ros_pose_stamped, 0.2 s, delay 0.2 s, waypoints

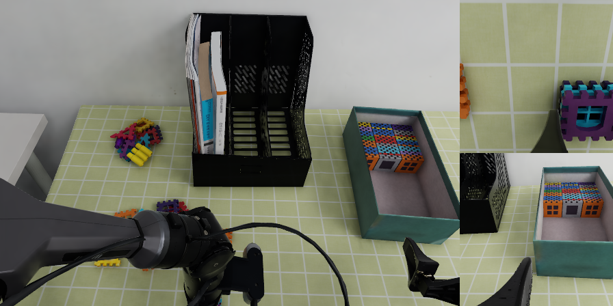R 169 -293 151, 93 2 -36, 1 -100 -5, 100. L 125 68 28, -2 3 -100, -100 1 2, 50. Camera -55 34 629, 65 -1 -76, 1 -100 1
right_pose: {position: {x: 0.1692, y: -0.2932, z: 0.1507}, orientation: {x: -0.825, y: 0.010, z: -0.564, w: 0.022}}
right_gripper: {position: 0.0998}
left_pose: {position: {x: 0.1252, y: 0.0684, z: 0.0284}, orientation: {x: -0.703, y: 0.711, z: 0.018, w: 0.003}}
left_gripper: {position: 0.0502}

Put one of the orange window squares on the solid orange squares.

right_pose: {position: {x: 0.1693, y: -0.2933, z: 0.1510}, orientation: {x: -0.825, y: 0.010, z: -0.565, w: 0.021}}
left_pose: {position: {x: 0.1399, y: 0.0845, z: 0.0655}, orientation: {x: -0.706, y: 0.708, z: 0.018, w: 0.000}}
left_gripper: {position: 0.0561}
